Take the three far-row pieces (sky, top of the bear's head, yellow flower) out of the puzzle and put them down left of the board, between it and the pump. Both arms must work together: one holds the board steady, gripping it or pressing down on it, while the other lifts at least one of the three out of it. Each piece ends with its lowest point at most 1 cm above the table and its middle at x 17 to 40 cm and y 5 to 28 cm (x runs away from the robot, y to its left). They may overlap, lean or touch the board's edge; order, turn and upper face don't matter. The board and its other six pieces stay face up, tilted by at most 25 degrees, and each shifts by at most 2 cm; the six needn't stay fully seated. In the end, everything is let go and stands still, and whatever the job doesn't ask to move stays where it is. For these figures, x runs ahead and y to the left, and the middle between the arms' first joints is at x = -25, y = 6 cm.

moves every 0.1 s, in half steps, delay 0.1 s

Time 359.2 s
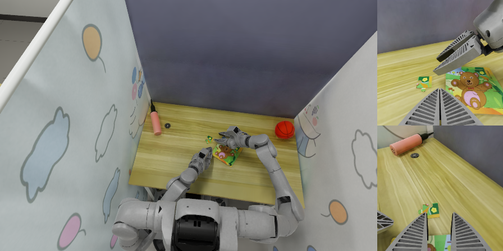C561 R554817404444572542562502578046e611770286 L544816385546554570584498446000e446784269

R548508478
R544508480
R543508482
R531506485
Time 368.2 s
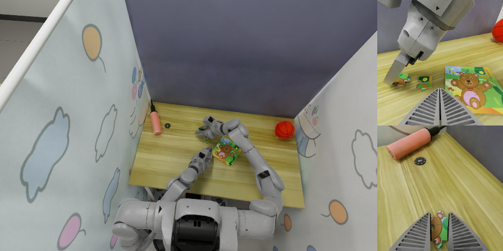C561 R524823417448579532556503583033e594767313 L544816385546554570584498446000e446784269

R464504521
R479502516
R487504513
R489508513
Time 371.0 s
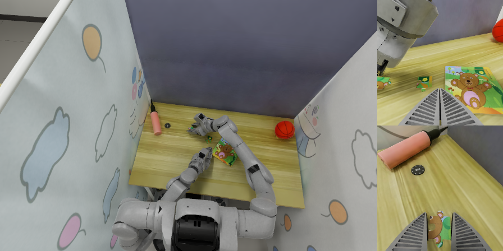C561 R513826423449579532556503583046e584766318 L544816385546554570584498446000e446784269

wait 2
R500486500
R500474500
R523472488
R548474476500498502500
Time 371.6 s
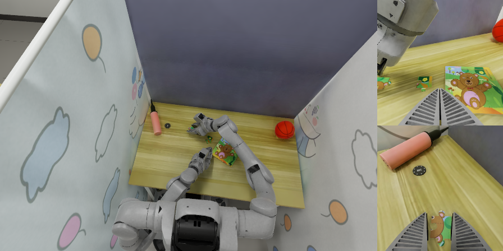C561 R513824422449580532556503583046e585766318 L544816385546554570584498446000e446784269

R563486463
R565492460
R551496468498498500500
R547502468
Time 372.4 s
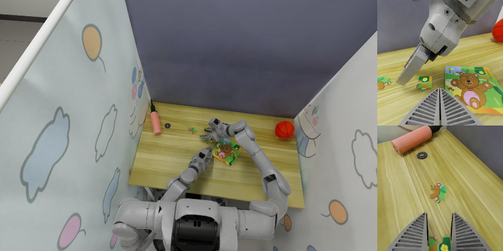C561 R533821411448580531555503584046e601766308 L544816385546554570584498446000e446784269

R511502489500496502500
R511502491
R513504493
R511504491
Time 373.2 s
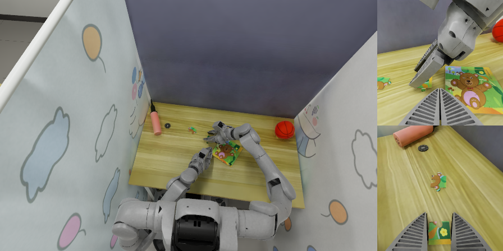C561 R539824408448580530554503584046e605767304 L544816385546554570584498446000e446784269

R504498496
R502498498
R498496498
R496494498
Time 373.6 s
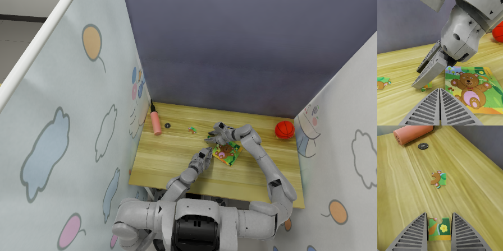C561 R540824407448580530554503584046e606767302 L544816385546554570584498446000e446784269

R496494500
R498494500
R498494500
R498496500
hold
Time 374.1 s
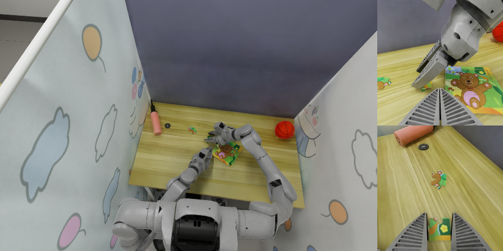C561 R540824407447580530553503584046e606767302 L544816385546554570584498446000e446784269

hold
R498502500
R500504500502502500500
R500510500
R500514498
R500510500
R504508502
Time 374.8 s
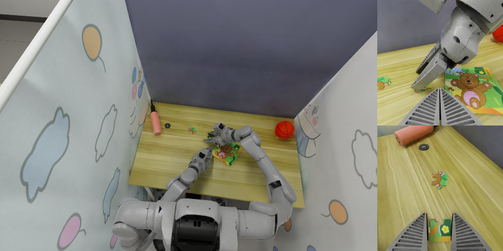C561 R539825407447579531554503584046e606768301 L544816385546554570584498446000e446784269

R504510502
R504508502
R502506502
R502506502
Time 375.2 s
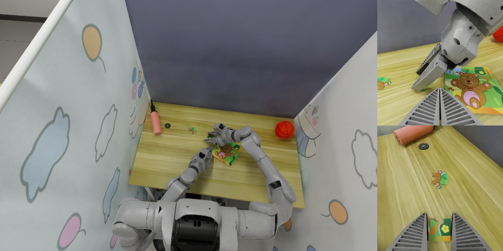C561 R539826407447579531554503584046e606768301 L544816385546554570584498446000e446784269

R504506502
R504504502
R504504502
R502504500
R502504500
hold
hold
hold
R500504500
R500504500
R500504500
R500504500
R500504500
R500504500
R500504500
R500504500
R500504500
R500504500
R500502500
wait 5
R502498498
R502496498
hold
hold
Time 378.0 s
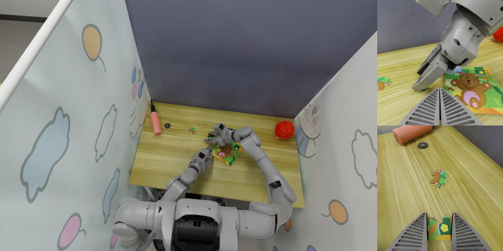C561 R540826407448579531554503584046e606768301 L544816385546554570584498446000e446784269

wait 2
R500498500500500500495
R500500500500500500495
R500500500500500500495
R500498500500500500495
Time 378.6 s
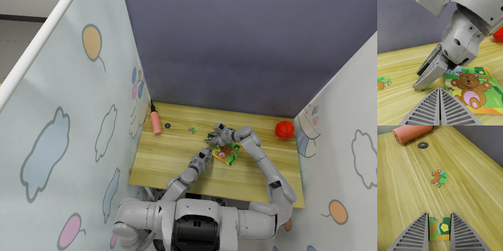C561 R540826407448579531554503584041e606768301 L544816385546554570584498446000e446784269

R500498500500500500495
R500500502500500500495
R500500502500500500495
R500500502500500500495
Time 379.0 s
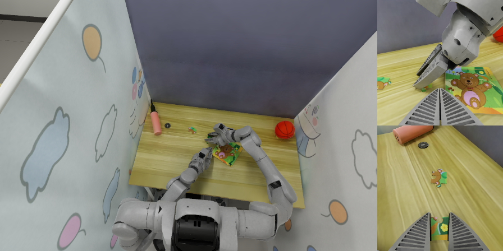C561 R540826407448579531554503584033e606768301 L544816385546554570584498446000e446784269

R500500502500500500495
R500500500500500500496
R498496500500498500509
R498492500
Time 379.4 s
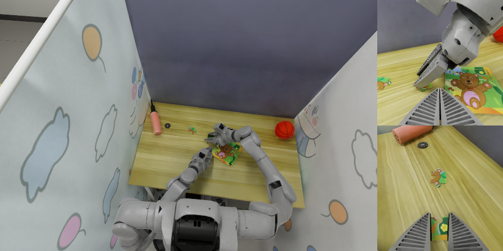C561 R540826407448579531554503584033e606768301 L544816385546554570584498446000e446784269

R500488500
R500486500
R500490500
R500494500
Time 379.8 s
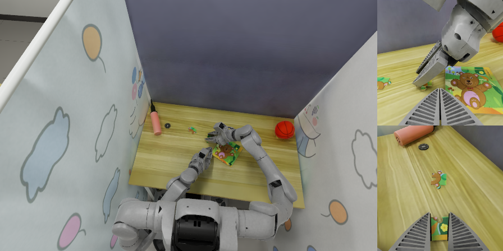C561 R540824407448579531554503584033e606767302 L544816385546554570584498446000e446784269

hold
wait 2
R470496505
R441496511
R451496510
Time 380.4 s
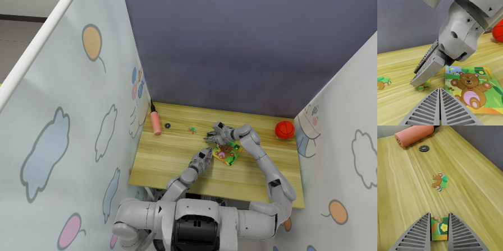C561 R536823407447579530553503584033e605767303 L544816385546554570584498446000e446784269

R455496514
R443502517
R439500515
R439498517
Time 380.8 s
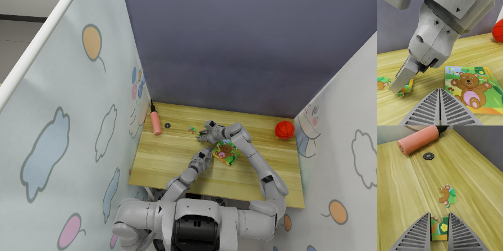C561 R525823409447579530553503585033e598768308 L544816385546554570584498446000e446784269

R435500518
R429500516
R431500518
R439502515
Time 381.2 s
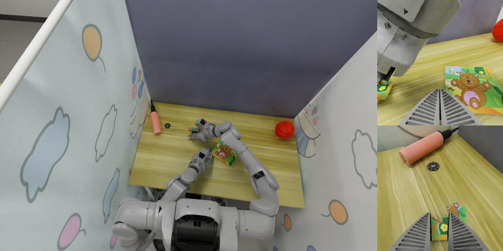C561 R512823412447579530553503585033e589769313 L544816385546554570584498446000e446784269

R449500514
R463502511
R471506509
R476510506
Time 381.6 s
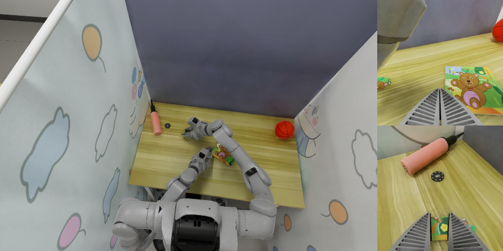C561 R502823414447579530553504585033e581768316 L544816385546554570584498446000e446784269

R480510506
R484508505
R487506507
R488504505
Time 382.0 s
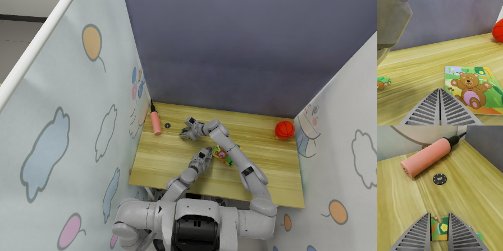C561 R499824415447579530553504584033e578768317 L544816385546554570584498446000e446784269

R490504505
R490506505
R490506505
R492504505
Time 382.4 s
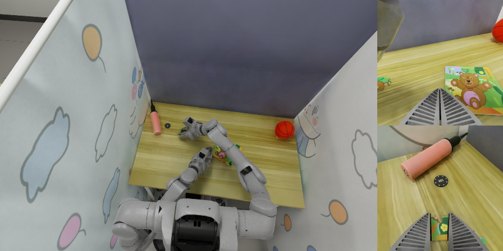C561 R496825415447579530554504584033e576768317 L544816385546554570584498446000e446784269

R496504504
R500504504
R500502504
R500502504
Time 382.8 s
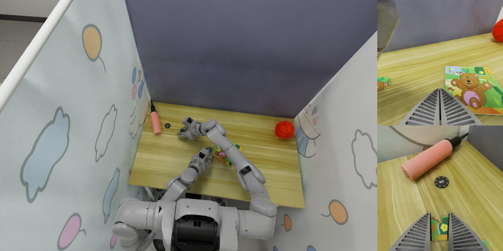C561 R495825415447579530553504584033e575768317 L544816385546554570584498446000e446784269

R500504504
R500502502
hold
hold
R500500500500500500514
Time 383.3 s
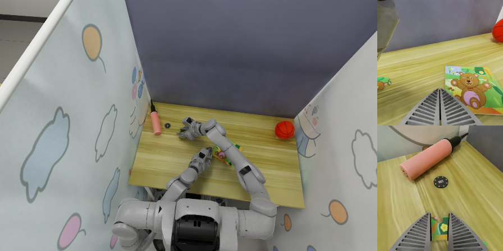C561 R496825416447579530554503584033e575768317 L544816385546554570584498446000e446784269

R500500500500500500514
R500500500500500500509
hold
hold
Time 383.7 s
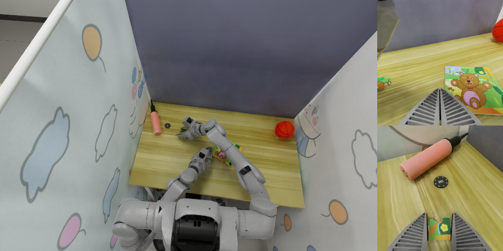C561 R496825416447579530554503584046e575768317 L544816385546554570584498446000e446784269

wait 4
R500488500
R500476500
R528476496504506504500
R557482491511510507500
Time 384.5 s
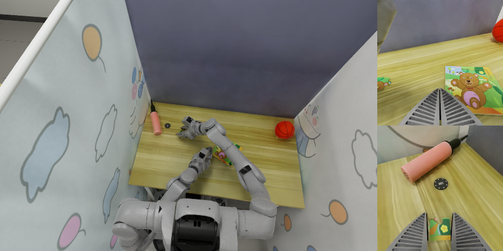C561 R496822416447579532554502584046e576768316 L544816385546554570584498446000e446784269

R575498480511512507500
R574500476511510507500
R547504482506506503500
R546506480504506504500
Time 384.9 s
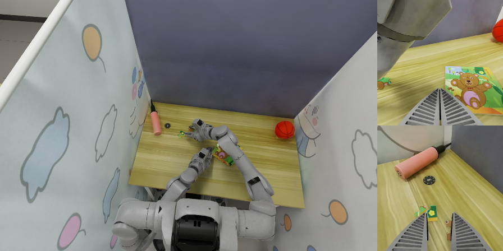C561 R509819415447573542560497580046e585774306 L544816385546554570584498446000e446784269

R561494485509508507500
R553500481506506505500
R552506475504506506500
R563496481506506505500
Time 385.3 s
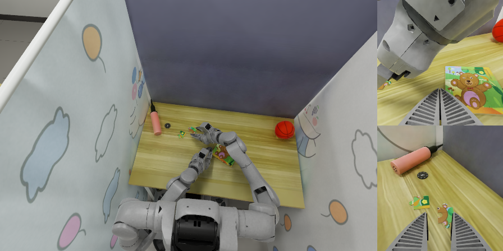C561 R520817413446569549564495577046e591777295 L544816385546554570584498446000e446784269

R560502479506506505500
R558504477506506505500
R566504478506506505500
R564504478506506505500
